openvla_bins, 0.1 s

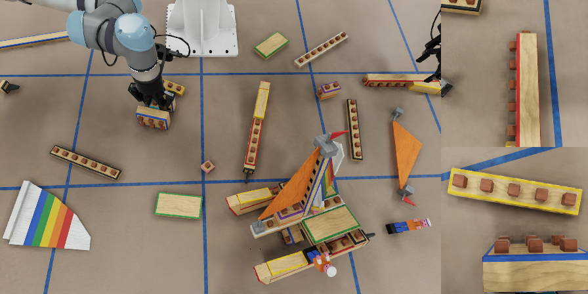R -202 -126 889, -6 41 91, 97 22 -4, 32. L 687 -258 966, -31 39 87, -2 -91 41, 82. Camera 816, 5 -41 -91

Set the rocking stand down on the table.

128 128 128 128 128 128 1 128 128 128 128 128 128 241
